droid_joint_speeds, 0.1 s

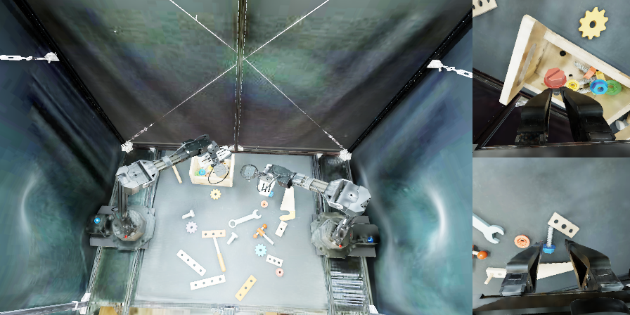R joints -34 10 21 0 55 -16, 211 -153 63, 5 5 -100, 96 -29 3, 37. L joints 41 24 -8 -7 67 105, 303 80 99, -1 -17 -98, -46 88 -15, 10. Camera -213 -5 1246, 44 0 -90, 3 -100 2

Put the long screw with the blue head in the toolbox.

[0.01, 0.06, 0.00, -0.01, 0.01, 0.31, 0.38, 0.00, 0.00, 0.00, 0.00, 0.00, 0.00, 1.00]
